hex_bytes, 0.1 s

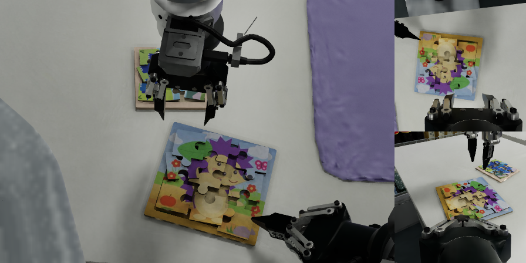R 165 818 378, -68 58 45, 55 0 84, 0. L 68 782 504, 5 100 1, -99 5 11, 53. Camera 851, 9 85 52, 99 -11 0

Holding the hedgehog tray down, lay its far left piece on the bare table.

7F97FC800800800800FFF7FD8008367F57FD80F6C6
